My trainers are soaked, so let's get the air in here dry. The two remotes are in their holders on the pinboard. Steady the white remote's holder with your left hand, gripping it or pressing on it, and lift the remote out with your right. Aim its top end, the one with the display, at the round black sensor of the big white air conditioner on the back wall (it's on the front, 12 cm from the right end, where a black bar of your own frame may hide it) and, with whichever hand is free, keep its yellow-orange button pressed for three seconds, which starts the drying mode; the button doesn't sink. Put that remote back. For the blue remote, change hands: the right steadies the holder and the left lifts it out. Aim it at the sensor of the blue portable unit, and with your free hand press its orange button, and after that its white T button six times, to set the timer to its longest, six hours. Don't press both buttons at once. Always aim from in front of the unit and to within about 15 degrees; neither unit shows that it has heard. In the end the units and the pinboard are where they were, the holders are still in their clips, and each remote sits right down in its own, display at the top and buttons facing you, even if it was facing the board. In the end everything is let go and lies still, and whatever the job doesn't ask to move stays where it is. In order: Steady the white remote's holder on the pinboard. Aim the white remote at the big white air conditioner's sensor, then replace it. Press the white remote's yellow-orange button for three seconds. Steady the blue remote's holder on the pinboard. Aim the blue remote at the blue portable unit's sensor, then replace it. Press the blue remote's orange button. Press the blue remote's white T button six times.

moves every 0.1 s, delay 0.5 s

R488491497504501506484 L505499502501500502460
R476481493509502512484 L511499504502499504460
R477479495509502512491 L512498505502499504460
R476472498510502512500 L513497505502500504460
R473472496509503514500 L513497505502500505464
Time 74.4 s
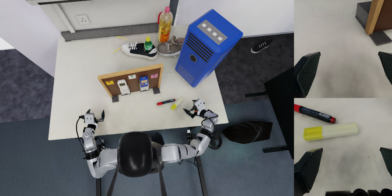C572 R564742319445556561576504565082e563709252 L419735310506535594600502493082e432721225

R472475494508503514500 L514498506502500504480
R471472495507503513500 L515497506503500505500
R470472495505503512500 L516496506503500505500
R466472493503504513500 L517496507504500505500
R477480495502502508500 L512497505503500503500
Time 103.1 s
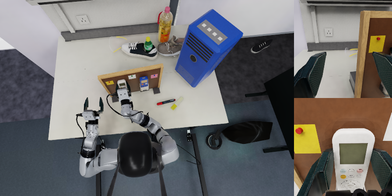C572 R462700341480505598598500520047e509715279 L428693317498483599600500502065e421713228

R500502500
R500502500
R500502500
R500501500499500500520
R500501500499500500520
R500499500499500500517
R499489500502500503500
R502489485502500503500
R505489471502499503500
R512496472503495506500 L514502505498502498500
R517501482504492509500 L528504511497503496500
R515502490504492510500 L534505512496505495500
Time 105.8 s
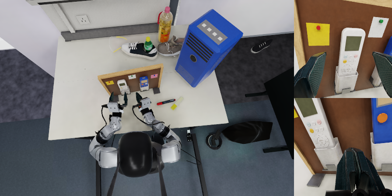C572 R484719331456500590587525542000e538727260 L464698326506496600599488494065e431720256

R518501502503497509500 L528503507499498506500
R516499502503498507500 L524503506500499505500
R515499501503498506500 L522501505500499504500
R515500501503498506500 L523499505501499504500
R513499501503499505500 L519498504502499504500
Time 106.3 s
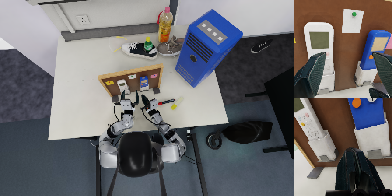C572 R491724330450495586580535549000e543726254 L478700329505500600600492496065e442721266

R511498501503500504500 L516498503502499503500
R509497501503500503500 L513496502
R508496501503499503500 L513495502502500502500
R508496501502499503500 L512494502
R509497502502500503500 L513495501
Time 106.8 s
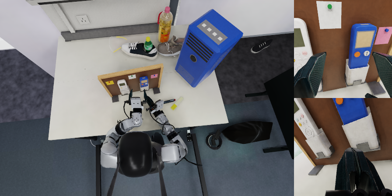C572 R497727329447490584575540552000e545726251 L487702331502502600600498498065e451721270

R508497502502500503500 L512495501502500502500
R507496502502501503500 L510494500
R505494501502501502500 L507493500
R504493501503501501500 L505494499
R502493501 L505493499
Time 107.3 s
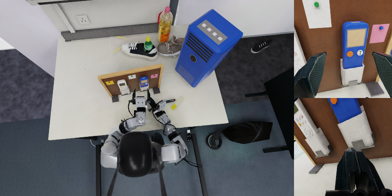C572 R499729329445488583573542554000e545726251 L491703332501503600600501499065e454720271

R502493501 L505493499
R502494501 L505493499
R502494501 L504495499
R501495501 L502497500
R500497500
